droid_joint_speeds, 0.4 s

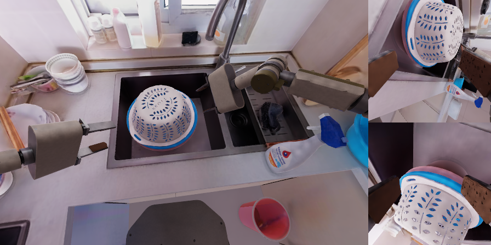R joints -17 67 -68 -97 -47 -65, 668 -145 241, 30 43 -85, -88 -22 -42, 84. L joints 24 29 -106 98 -22 102, 503 195 316, 48 -63 -62, 37 -49 79, 84. Camera 296 0 761, 46 -9 -88, -10 -99 5

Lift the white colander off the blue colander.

[0.00, 0.00, 0.00, 0.00, 0.00, 0.00, 0.08, 0.00, 0.00, 0.01, 0.01, 0.00, -0.01, 0.07]
